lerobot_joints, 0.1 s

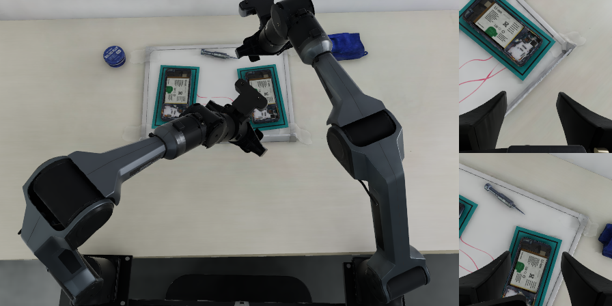R joints 24 137 -129 1 64 -2, 520 -71 126, 33 14 -93, 40 -92 0, 60. L joints -44 111 -70 -6 26 1, 322 -28 99, 33 -33 -88, -70 -71 0, 59. Camera -2 1 847, 33 1 -94, 1 -100 -1
{"right_j1.pos": 23.6, "right_j2.pos": 137.4, "right_j3.pos": -128.6, "right_j4.pos": 1.2, "right_j5.pos": 64.4, "right_j6.pos": -2.2, "right_grip.pos": 60, "left_j1.pos": -44.1, "left_j2.pos": 110.8, "left_j3.pos": -69.8, "left_j4.pos": -6.1, "left_j5.pos": 25.7, "left_j6.pos": 1.5, "left_grip.pos": 59}

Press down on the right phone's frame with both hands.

{"right_j1.pos": 23.6, "right_j2.pos": 137.4, "right_j3.pos": -128.6, "right_j4.pos": 1.2, "right_j5.pos": 64.4, "right_j6.pos": -2.2, "right_grip.pos": 60, "left_j1.pos": -43.9, "left_j2.pos": 109.5, "left_j3.pos": -68.7, "left_j4.pos": -6.1, "left_j5.pos": 25.8, "left_j6.pos": 1.6, "left_grip.pos": 60}
